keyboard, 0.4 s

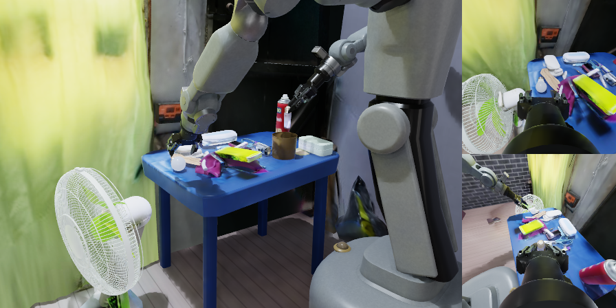R 216 270 1359, -68 71 -19, -27 0 96, 24. L -159 373 1139, -28 71 65, 92 0 39, 66. Camera 448, 0 31 95, 100 -1 0

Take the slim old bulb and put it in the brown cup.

R> f7 w1 x24 L> a2 f5 w5
